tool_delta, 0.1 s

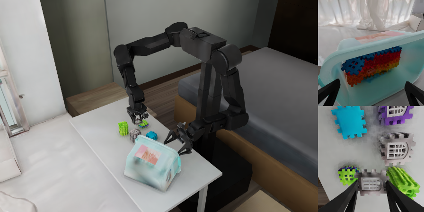R -126 986 1294, -2 100 -1, -82 -2 -57, 46. L 62 942 1013, -78 33 -53, -55 2 83, 99. Camera 1081, 0 56 83, 100 0 0

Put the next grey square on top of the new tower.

R474454524503501499490 L500500500500500500500
